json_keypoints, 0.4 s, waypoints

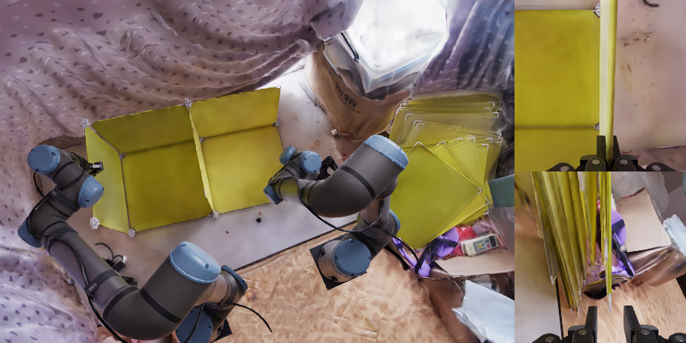R 193 -411 148, -73 -57 -36, -57 23 79, 26. L 586 408 377, 13 -1 -99, 18 98 1, 5. Camera 69 29 1606, 24 -10 -96, -39 -92 0
{"right": {"points": [280.9, -342.0, 191.3, 205.9, -416.3, 129.8, 179.9, -405.7, 165.7]}, "left": {"points": [571.1, 410.1, 495.7, 588.6, 420.5, 376.8, 584.2, 396.2, 376.6]}}

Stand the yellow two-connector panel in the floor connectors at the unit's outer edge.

{"right": {"points": [280.5, -342.7, 191.4, 205.5, -416.9, 129.7, 179.3, -406.2, 165.9]}, "left": {"points": [582.0, 405.5, 483.2, 599.2, 415.0, 364.4, 595.8, 395.2, 364.1]}}
